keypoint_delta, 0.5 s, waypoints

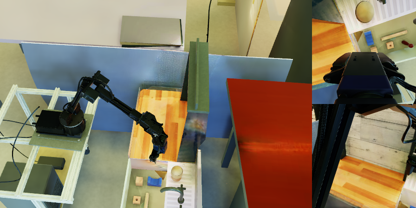R 5 1096 629, 0 100 0, -40 0 -92, 55. Camera 1310, 0 78 63, 100 0 0

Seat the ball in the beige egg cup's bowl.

done
